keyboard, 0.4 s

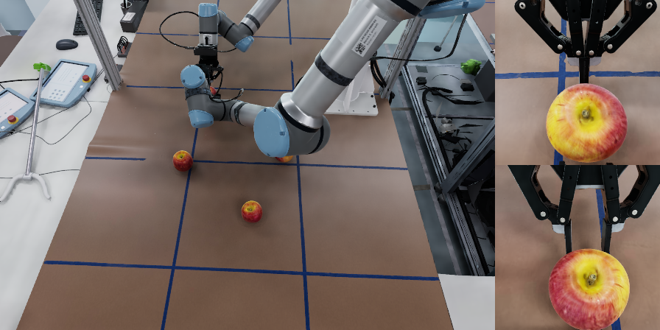R -164 971 1104, -2 86 -50, -100 0 5, 0. L -170 970 999, 3 86 50, 100 0 -5, 39. Camera 1006, 0 82 58, 100 0 0

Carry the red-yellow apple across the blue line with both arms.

R> r2 s4 x1 L> r3 w4 x1
